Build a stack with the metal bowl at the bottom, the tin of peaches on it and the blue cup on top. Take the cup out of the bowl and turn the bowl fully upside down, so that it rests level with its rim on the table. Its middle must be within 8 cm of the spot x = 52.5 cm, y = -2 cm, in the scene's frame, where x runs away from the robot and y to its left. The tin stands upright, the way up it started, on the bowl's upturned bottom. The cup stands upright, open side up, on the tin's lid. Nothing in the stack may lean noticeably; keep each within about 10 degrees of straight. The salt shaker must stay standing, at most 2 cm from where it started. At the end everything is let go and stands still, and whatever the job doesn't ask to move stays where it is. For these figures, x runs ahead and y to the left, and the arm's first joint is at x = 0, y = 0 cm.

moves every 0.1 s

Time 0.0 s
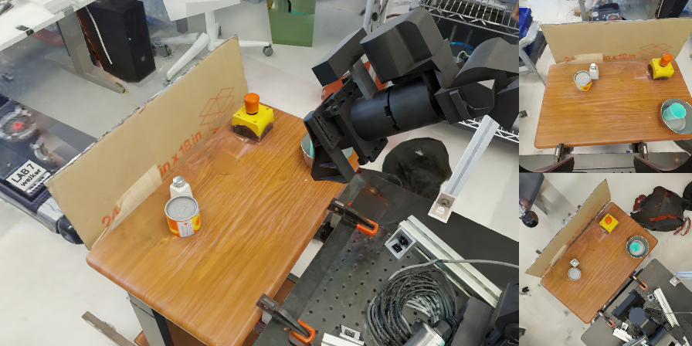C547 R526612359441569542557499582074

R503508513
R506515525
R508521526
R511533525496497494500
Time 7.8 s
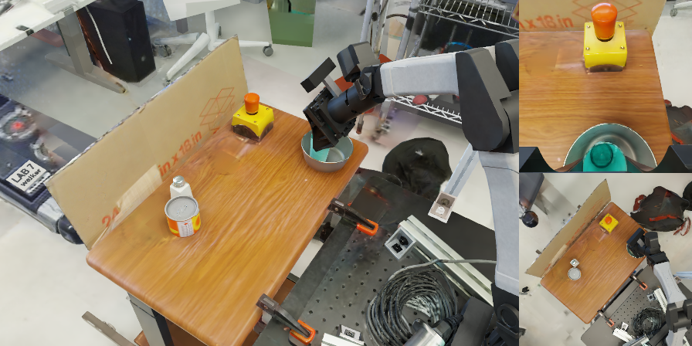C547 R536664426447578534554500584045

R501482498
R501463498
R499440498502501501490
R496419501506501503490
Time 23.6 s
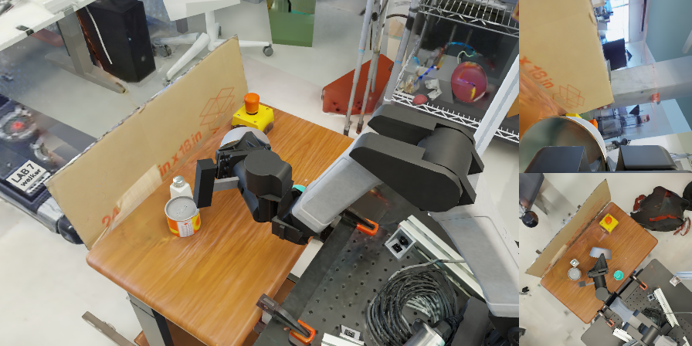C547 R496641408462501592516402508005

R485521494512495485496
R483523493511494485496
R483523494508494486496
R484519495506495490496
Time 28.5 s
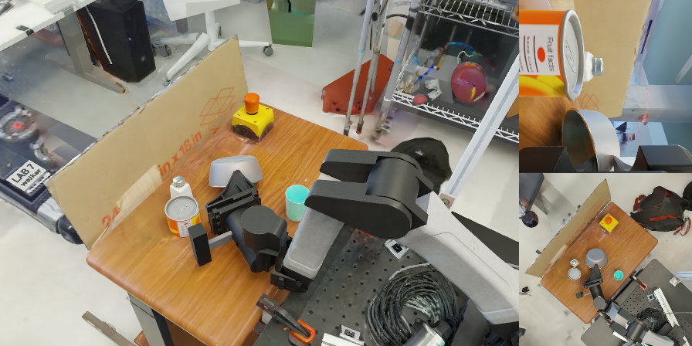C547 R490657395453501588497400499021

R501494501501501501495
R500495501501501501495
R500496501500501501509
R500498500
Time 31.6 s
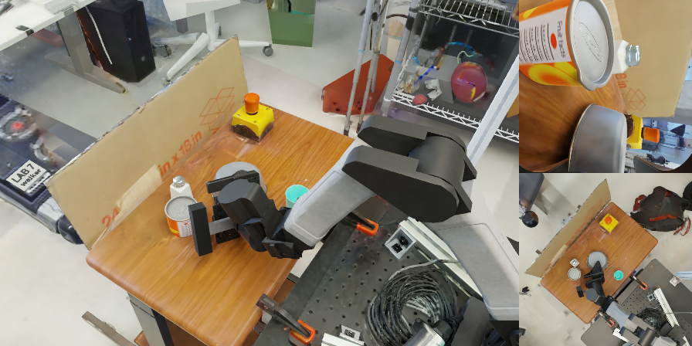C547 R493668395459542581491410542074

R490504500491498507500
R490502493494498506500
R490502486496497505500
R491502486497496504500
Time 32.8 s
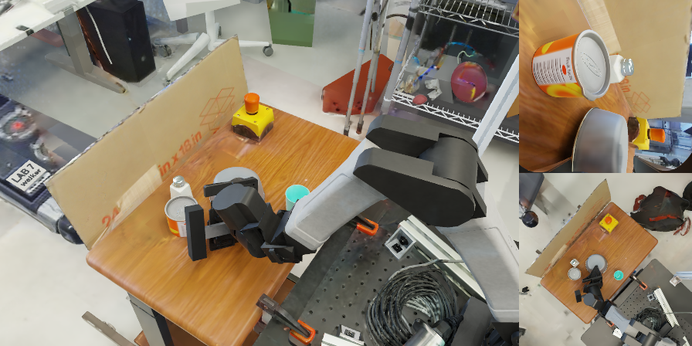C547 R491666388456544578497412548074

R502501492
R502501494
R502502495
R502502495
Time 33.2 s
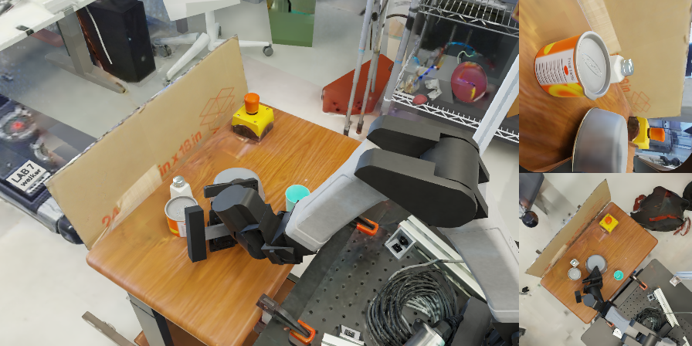C547 R491666388456544578497412548074

R502502495
R501501496
R500500498
hold
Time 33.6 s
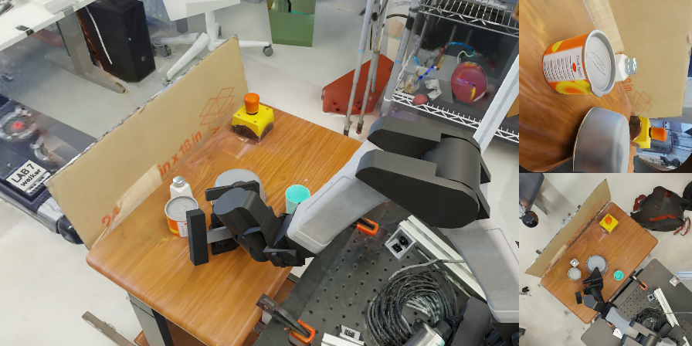C547 R491667386456545578495412548074

hold
hold
hold
R500501494499499500500
R500503490497499500500
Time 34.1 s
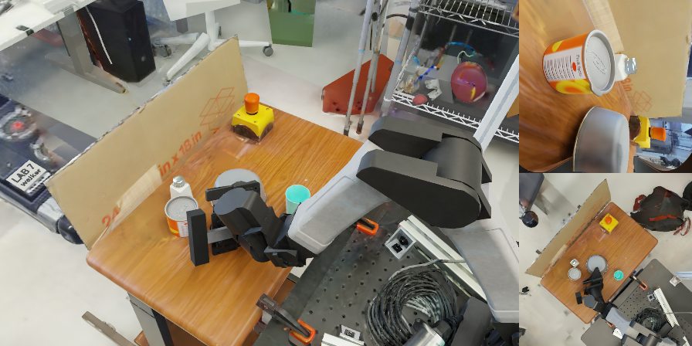C547 R492667386456545578495412548074

R500503488497499500500
R501503489496500500500
R502504490496500500500
R502504490496501500500
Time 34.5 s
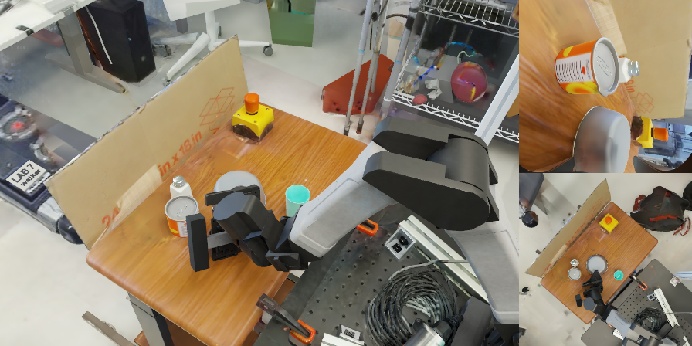C547 R492666383455547576495414550074

R502504490496501500500
R503504490496501500500
R503504493497501500500
R503504497
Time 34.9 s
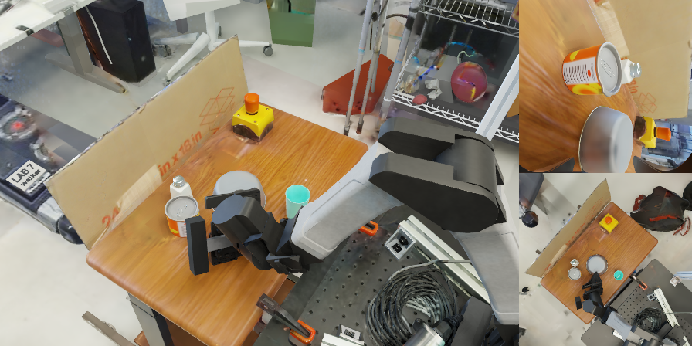C547 R492666380455549575495415552074

R503505498
R503505499
R503505499
R502504499
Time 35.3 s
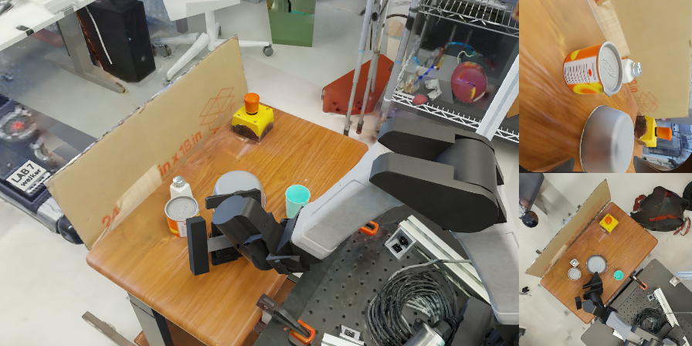C547 R492667380455549575495415553074

R502504499
R501503500
R501502500
hold
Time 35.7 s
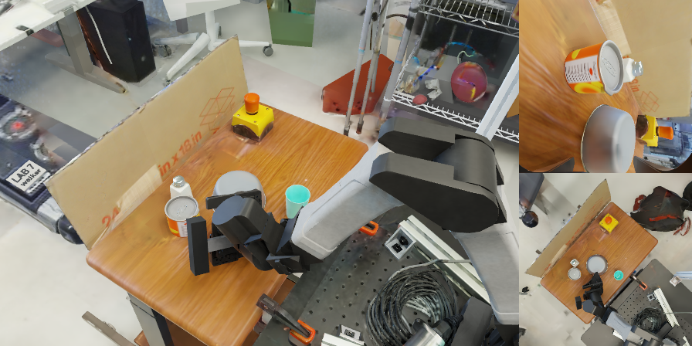C547 R492667380456549575496416553074

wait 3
R498489497498502501500
R497477495495504504500
R489468495492509511500
R480462497491514518500
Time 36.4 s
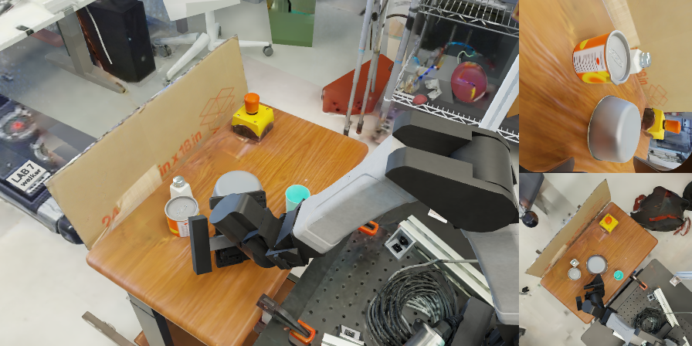C547 R495666377462557572495420560073

R474463498489517523500
R474468497488518523500
R474474496487519523500
R472477495487519524500
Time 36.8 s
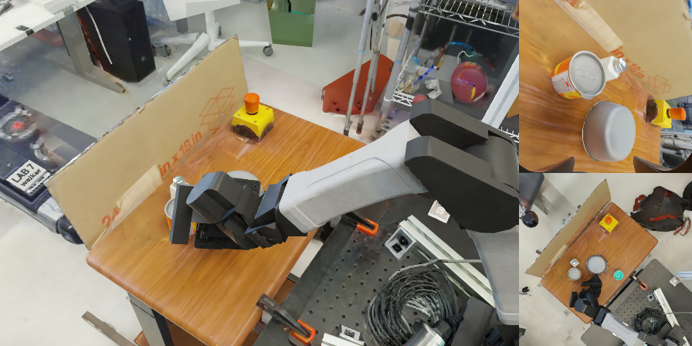C547 R490659375466562571517430569073

R470481495487519524500
R470488494486519522500
R470496493485519521500
R470505492484518520500
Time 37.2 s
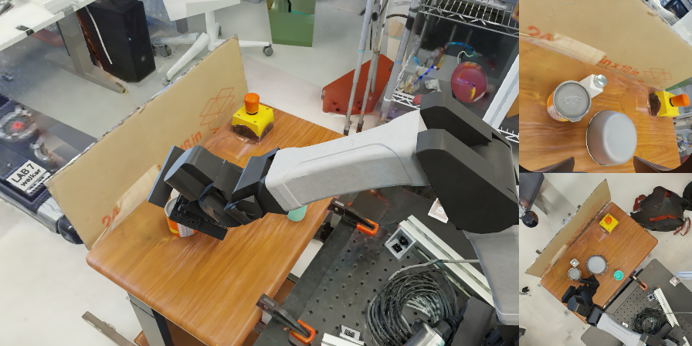C547 R485652374467564570541443571073

R471512492483518518500
R470513492482517518500
R469513494483518518500
R470513496483518519500
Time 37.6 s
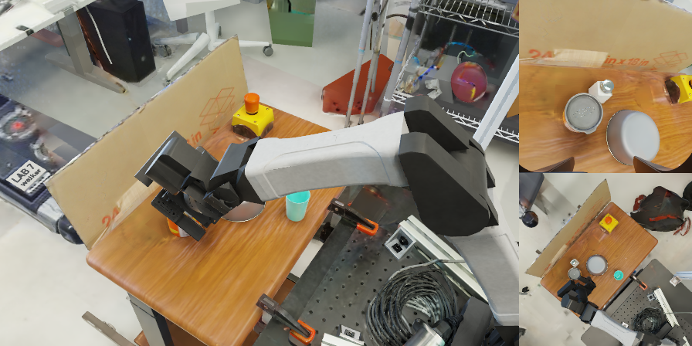C547 R478654371469570564563464569073

R477511498488513514500
R480513499488512512500
R482514502488511511500
R482515505489511511500
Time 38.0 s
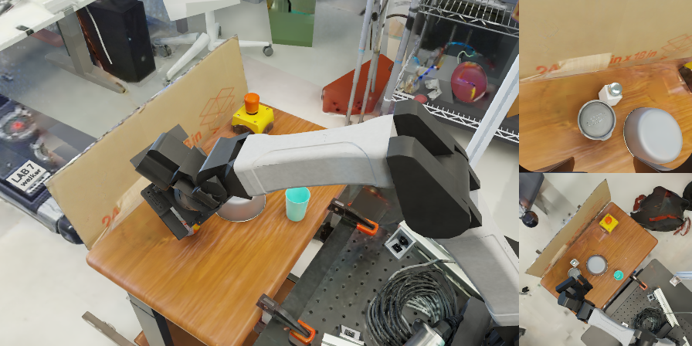C547 R473655369468574560574480564073

R487514505492508508500
R489514506492508507500
R489514506492508506500
R489515508491508507500
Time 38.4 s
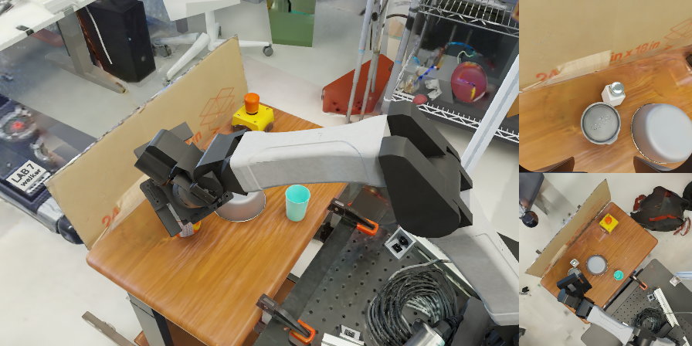C547 R471657369468575557579489560073

R489515509491509508500
R491514508493507506500
R492512506495504504500
R493510505497502502500
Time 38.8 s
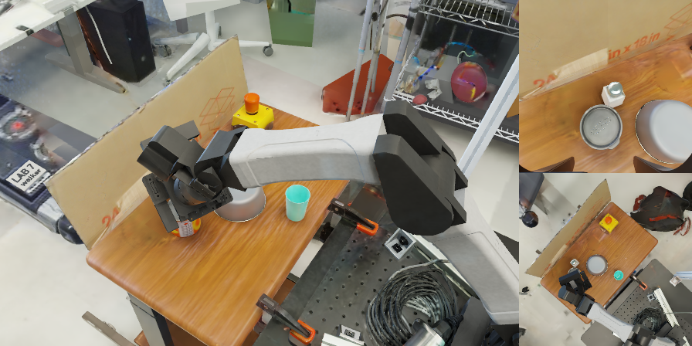C547 R470658370467577554584497555073

R493509505
R494509506
R495509506
R497509505
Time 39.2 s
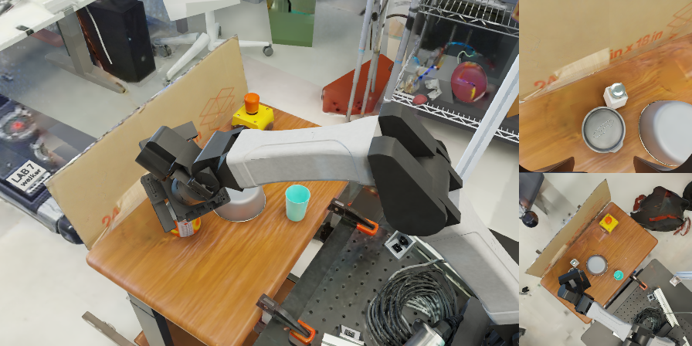C547 R469660371467578554584498554073

R498505503
R498501502
R498498500
R499498500
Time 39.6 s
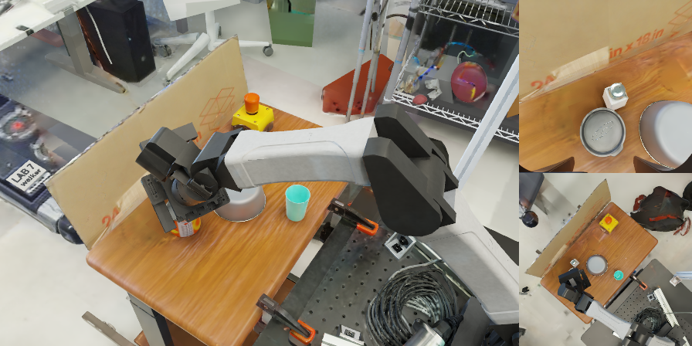C547 R468661371467578553584499554073

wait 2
R495508506
R492516512
R493517512
R497521512
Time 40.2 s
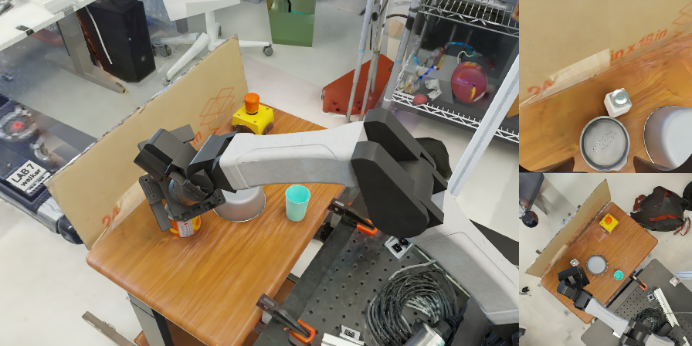C547 R466665374467578554585499553073

R496518511
R493514510
R494512509
R496509506
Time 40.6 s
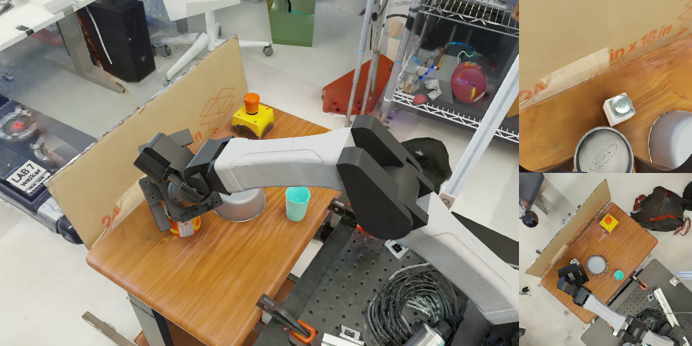C547 R464669377467578553585500552073

R498508505
R498507505
R497508506
R497509507
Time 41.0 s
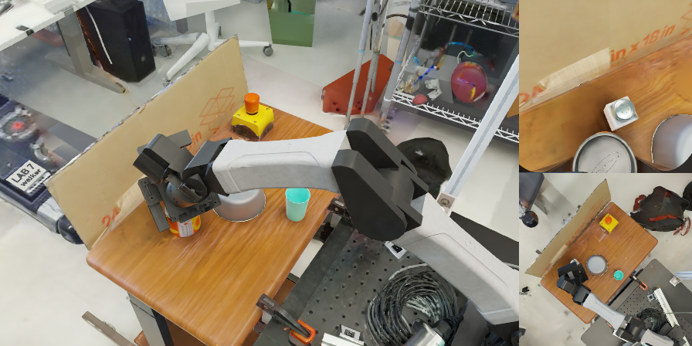C547 R463671378467578553585500552073

R498510507
R499508505
R500505503
R500503502
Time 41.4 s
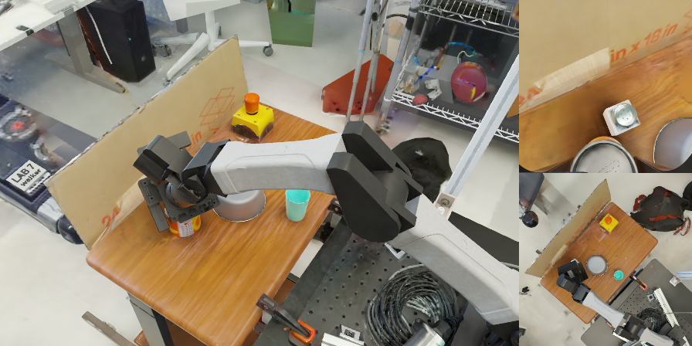C547 R463673380467578553585500552073

R500502501
R501502501
R501503501
R501503501
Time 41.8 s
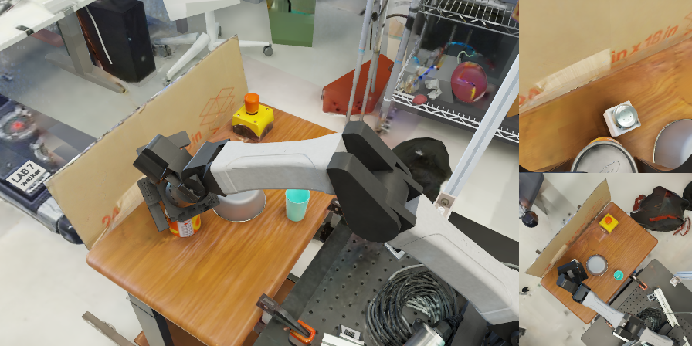C547 R463673380467578554585500553074

R501503501
R501502501
hold
hold
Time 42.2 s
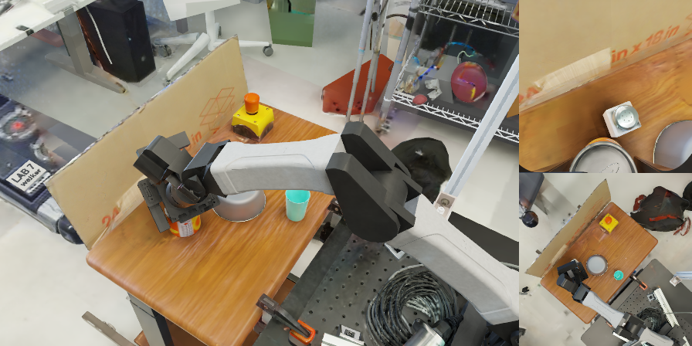C547 R463673380467578553584499554074

hold
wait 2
R500500499500500500478
R500500499500500500478
R500500499500500500489
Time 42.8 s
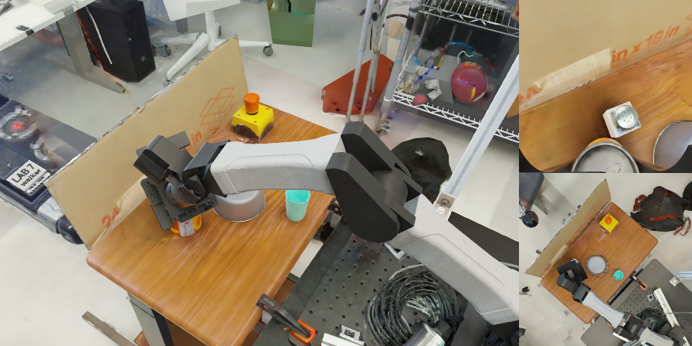C547 R463673380467578553584499554062

R500500499500500500491
R501500499500500500491
R501500499500500500491
R501484493
R502467487
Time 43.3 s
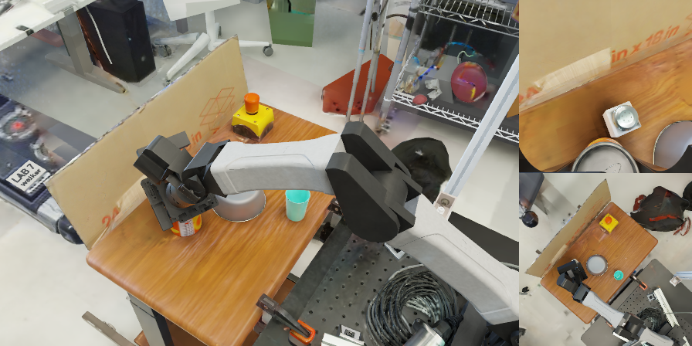C547 R463673380468578553584498554062

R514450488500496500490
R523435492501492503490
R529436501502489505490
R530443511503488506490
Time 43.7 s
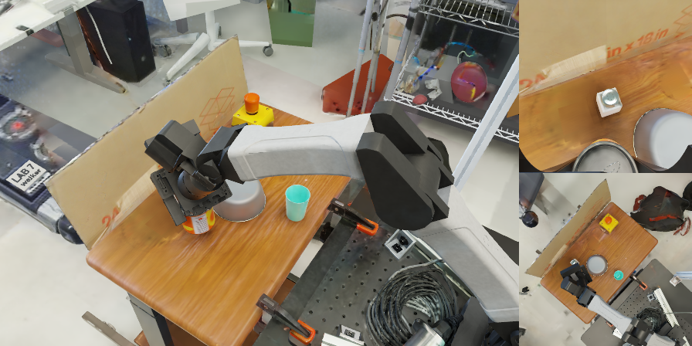C547 R471662377465579550580498560056

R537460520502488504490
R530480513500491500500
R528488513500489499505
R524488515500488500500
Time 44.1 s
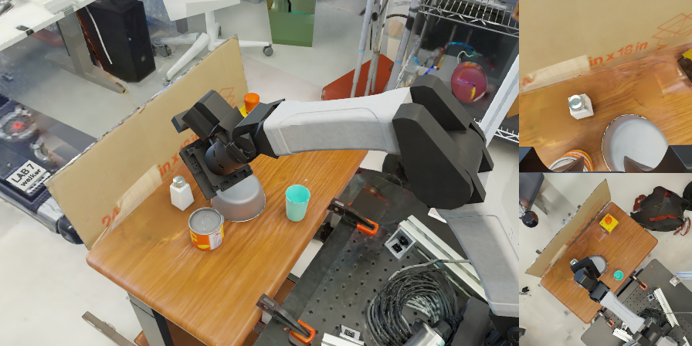C547 R481658385461579547576499565050

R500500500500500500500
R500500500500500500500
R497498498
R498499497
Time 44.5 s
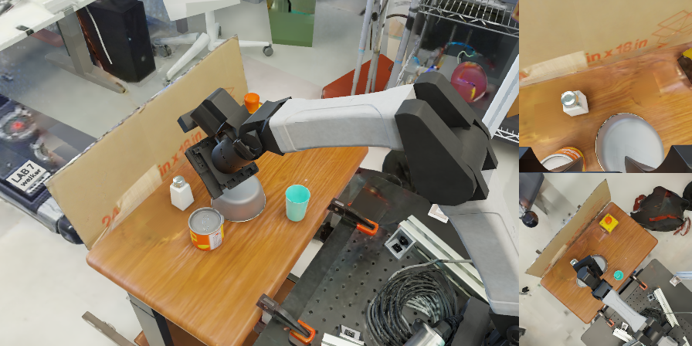C547 R483659386461579546575498566051

R498499498
R498499498
R497496483500503501505
R496493468500506501505
R497492464500507501500
R497487461501511502510
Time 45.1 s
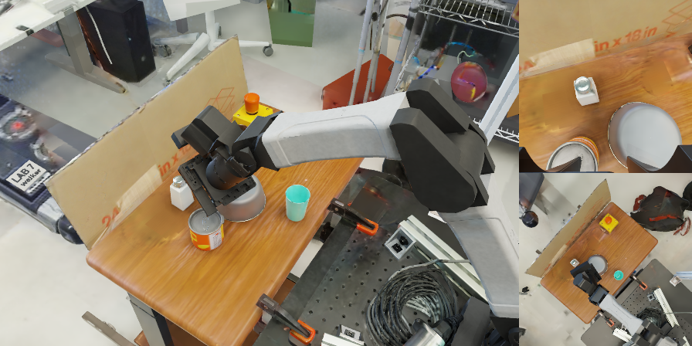C547 R481662378463581546576498564059

R500480467503515503510
R502480471503517504505
R502482476503516504500
R503483485503513504500
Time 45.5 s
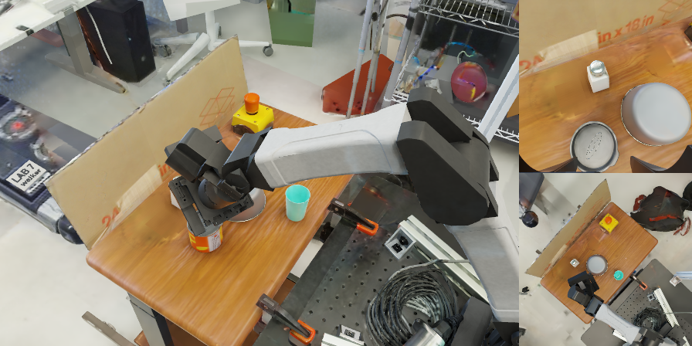C547 R480661368468580551583498556065

R502486490503512504509
R502488492503512503509
R502490492502511503500
R499492492502509503500
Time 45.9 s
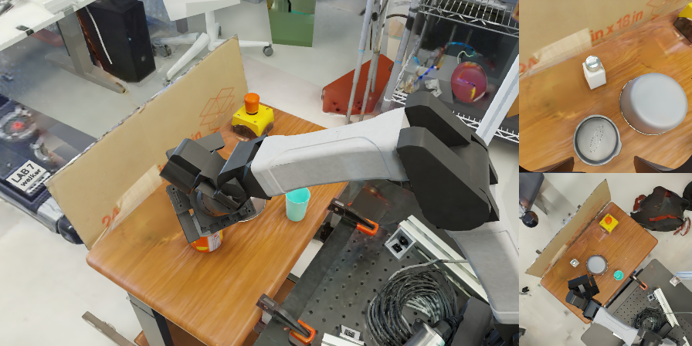C547 R480661365472579555588498548074

R498493493502508503500
R498495493502508502500
R497497493502508502500
R496497495502507502500
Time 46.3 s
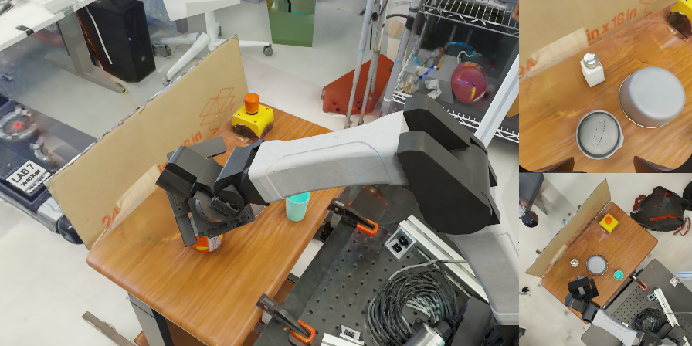C547 R480661363475578557591498542074

R496497498502505502500
R497497499502504501500
R497497500501503501500
R497497499
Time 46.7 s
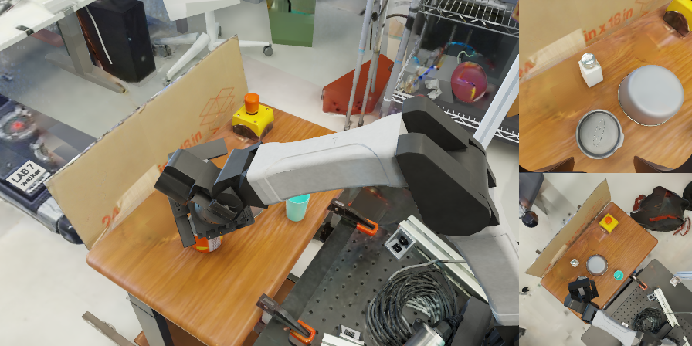C547 R480661363476578558592499540074

R497497499
R497497499
R498498499
hold
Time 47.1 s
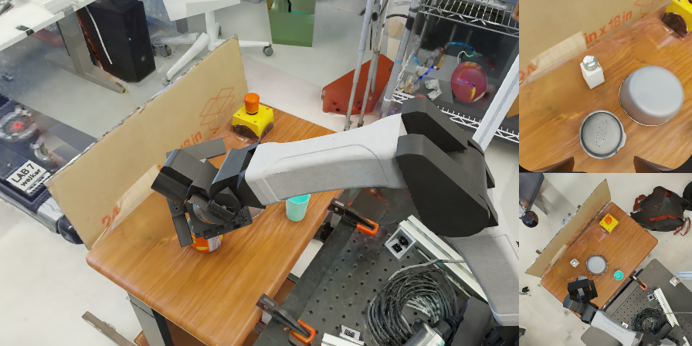C547 R479660363476577559592499539074

hold
hold
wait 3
R496509506500499500500
R494517511
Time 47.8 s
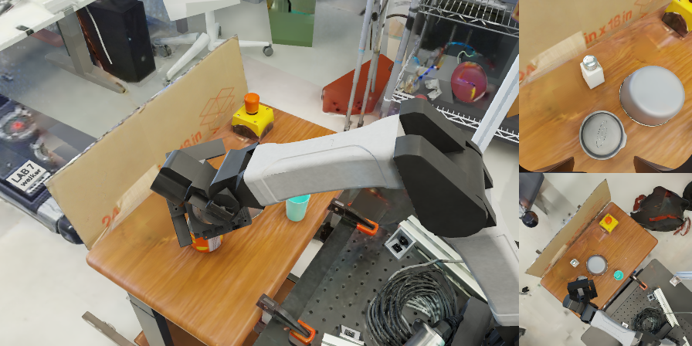C547 R478661363476577559592499538074

R495518511
R497518511500497499500
R496513514
R496512515
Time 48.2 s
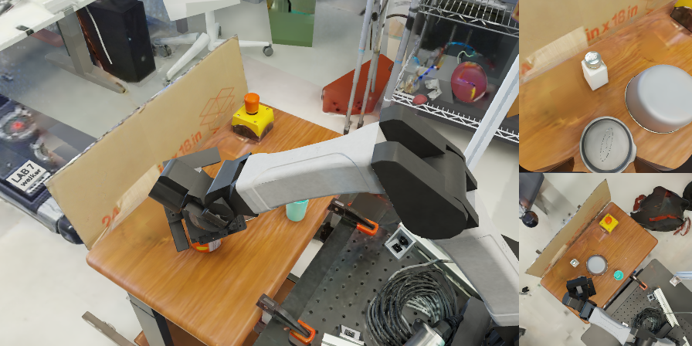C547 R476667365476577559592499539074

R497512513
R498509509
R497506508
R496504508
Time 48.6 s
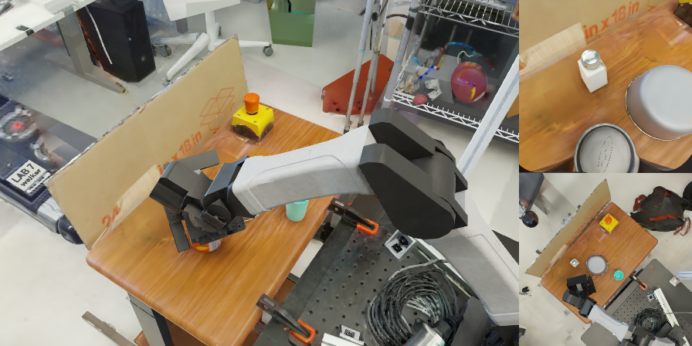C547 R476671367476577559592498540074

R496505510
R498507510
R498508510
R499506508
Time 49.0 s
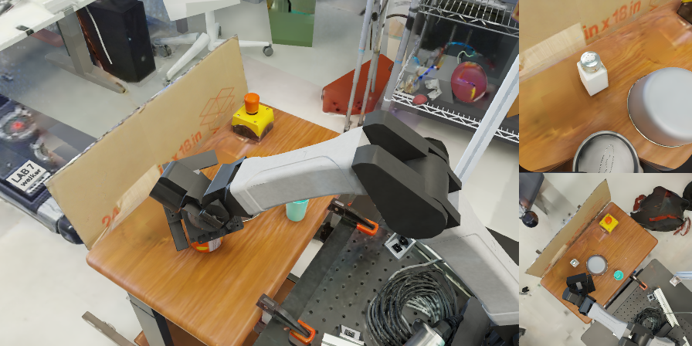C547 R475673369476577559592498539074

R499503506
R499500505
R498499505
R498499505
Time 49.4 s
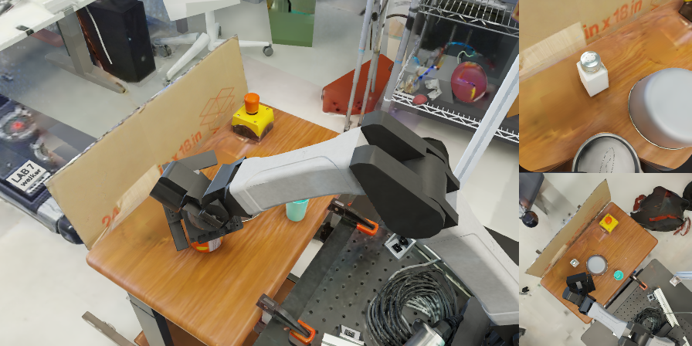C547 R475673370476577559592498540074

R499500504
R500501502
hold
hold
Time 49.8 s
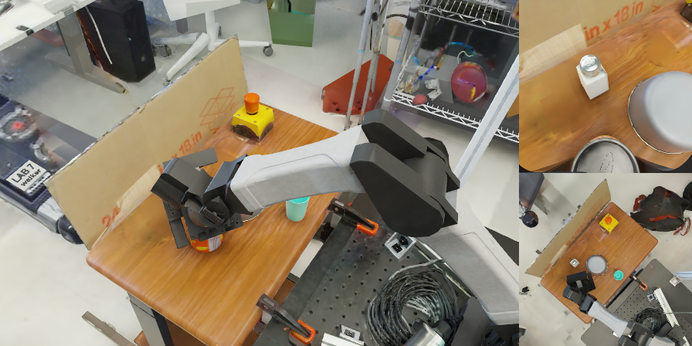C547 R475673370475577558591499541074

hold
hold
hold
R500500500500500500474
R500500500500500500474
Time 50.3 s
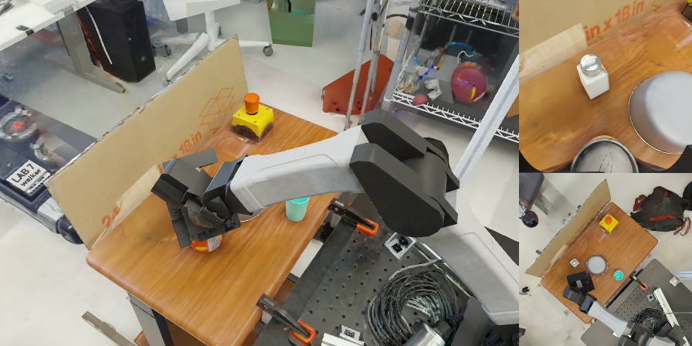C547 R475673370475577558591499541062

R501500500500500500486
R501500500500500500487
R501500500500500500487
R501500500500500499487
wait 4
R502483502
R502466503500499500490
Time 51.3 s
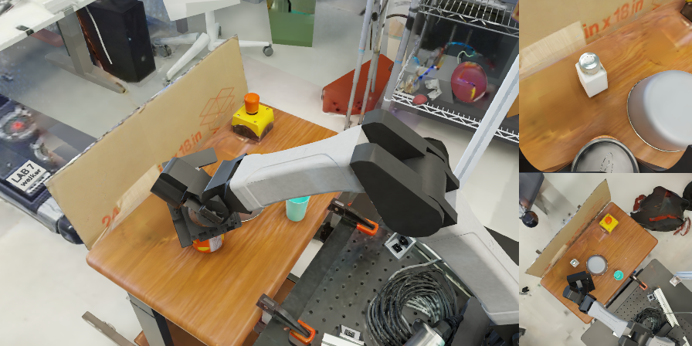C547 R476673370477579557591496541062

R504449513501492502490
R504433521501485505490
R512425534502479506490
R517426541502476506490
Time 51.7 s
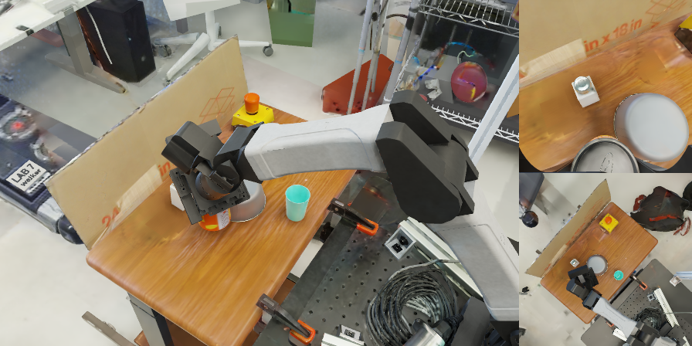C547 R479663376472580554587497550062

R520447539502476504490
R519470531501478502490
R514484520500480501490
R511487512500482501490
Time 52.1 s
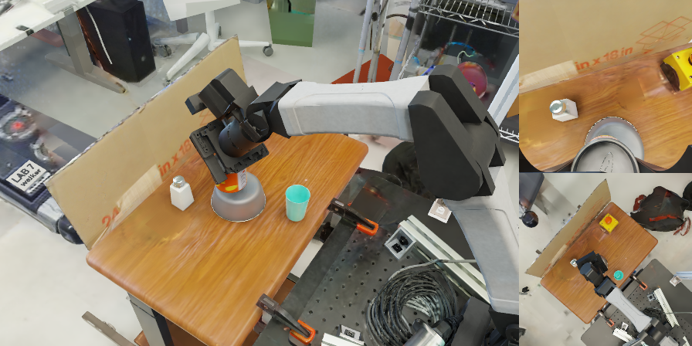C547 R487653392462579547576498565062

R504486503501487502490
R502491500501489503490
R502495500501491503490
R505498501500492502490
